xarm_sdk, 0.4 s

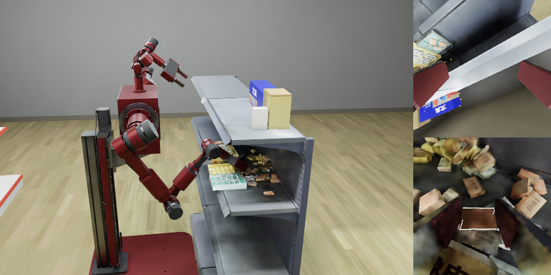R 522 -123 26, 75 25 -62, 36 -93 6, 40. L 259 497 371, 77 1 -64, 30 88 37, 92. Camera 82 -1767 818, 13 93 -34, 99 -14 0
right.set_servo_cartesian([522.3, -122.9, 25.6, 174.4, -51.7, 25.7])
right.set_gripper_position(370)
left.set_servo_cartesian([258.6, 496.9, 371.1, 150.2, 42.5, 140.4])
left.set_gripper_position(846)

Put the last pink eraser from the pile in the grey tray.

right.set_servo_cartesian([522.1, -123.0, 31.9, 174.4, -51.6, 25.8])
right.set_gripper_position(277)
left.set_servo_cartesian([259.5, 498.8, 373.0, 150.2, 42.6, 140.4])
